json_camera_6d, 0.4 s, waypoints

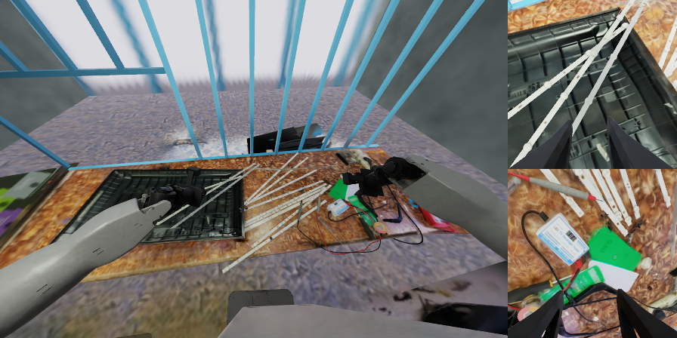R 446 85 618, -1 41 91, 14 -90 41, 48. L -224 99 602, 17 4 99, 96 21 -17, 32. Base. Head 0 49. Camera 706, 1 -66 -75
{"right": {"position": [0.446, 0.085, 0.618], "rotation": [-0.990, -0.133, 0.052, 0.143, -0.901, 0.410], "gripper": 0.048}, "left": {"position": [-0.224, 0.099, 0.602], "rotation": [0.217, -0.976, -0.001, 0.962, 0.214, -0.170], "gripper": 0.032}, "base": [0.000, 0.000, 0.000], "head": [0.000, 0.853]}

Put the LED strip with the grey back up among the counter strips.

{"right": {"position": [0.446, 0.085, 0.618], "rotation": [-0.990, -0.132, 0.051, 0.142, -0.901, 0.411], "gripper": 0.048}, "left": {"position": [-0.224, 0.098, 0.602], "rotation": [0.217, -0.976, -0.001, 0.962, 0.214, -0.170], "gripper": 0.032}, "base": [0.020, 0.005, -0.002], "head": [0.000, 0.853]}
